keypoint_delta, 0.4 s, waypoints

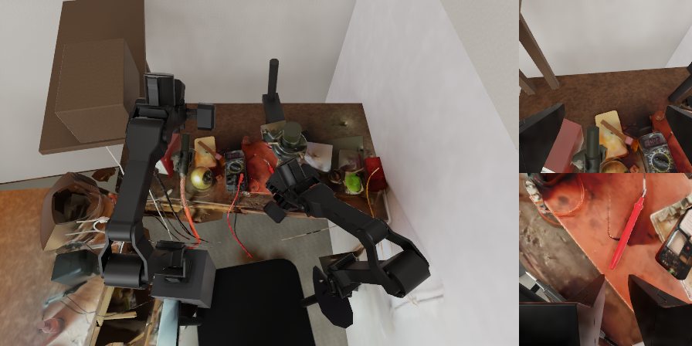R 99 888 410, -18 85 50, 66 -27 70, 20. L -181 650 532, 7 63 77, 100 0 -9, 86. Camera 949, 2 88 47, 100 -2 0

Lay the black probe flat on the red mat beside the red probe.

R542501501481512415435517446 L500500500500500500500500500
